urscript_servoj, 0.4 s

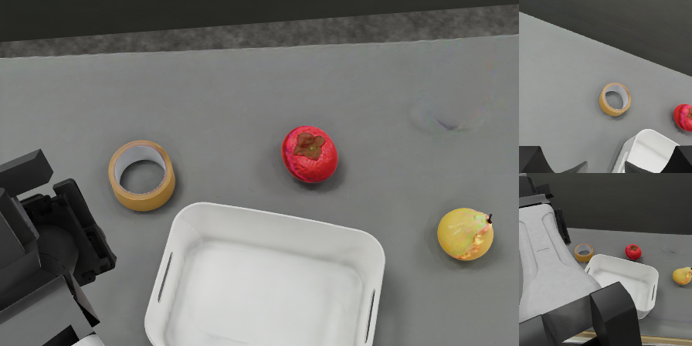R joints 6 75 73 -42 21 2, 342 -24 224, 70 -29 -65, -18 -96 23, 41. Camera -12 -54 968, 41 -22 -89, -48 -88 0
servoj([0.1066, 1.3149, 1.2770, -0.7296, 0.3718, 0.0276])
rq_move(114)

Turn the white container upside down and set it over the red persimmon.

servoj([0.2498, 1.7002, 1.3504, -0.8371, 1.0552, 0.2083])
rq_move(123)
